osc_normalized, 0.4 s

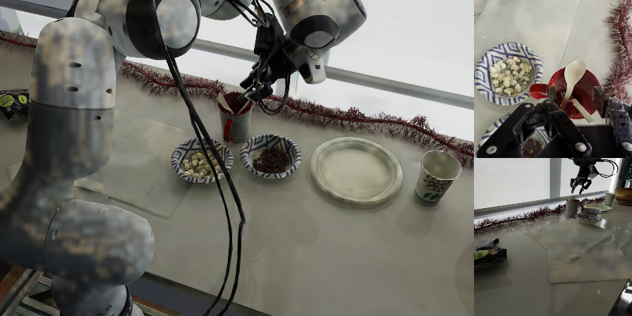R 591 -47 158, -16 64 -75, 96 27 3, 50. Camera -268 -374 912, 63 25 -73, 37 -93 0

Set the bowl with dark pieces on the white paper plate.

[-0.339, -0.376, -0.126, -0.133, -0.638, -0.039, -0.13]
